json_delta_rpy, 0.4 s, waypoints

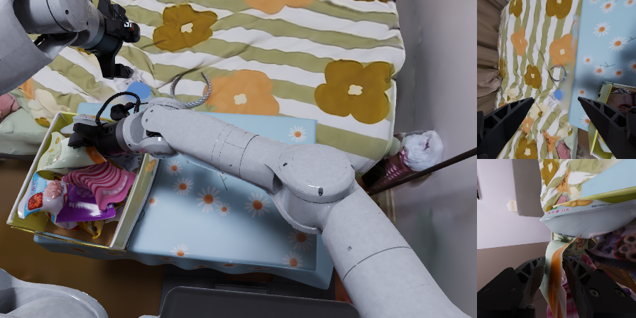R 345 403 185, -3 88 -47, 1 -47 -88, 31. L 545 298 284, 41 -11 -90, -91 -10 -40, 78. Camera 91 15 881, 35 3 -94, 9 -100 0

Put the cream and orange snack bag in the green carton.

{"right": {"position": {"x": -0.6, "y": 0.5, "z": 0.6}, "rotation": {"roll": -0.1, "pitch": 0.0, "yaw": 0.1}}, "left": {"position": {"x": -0.1, "y": 0.1, "z": -0.1}, "rotation": {"roll": 0.0, "pitch": 0.0, "yaw": 0.1}, "grip": 1.00}}
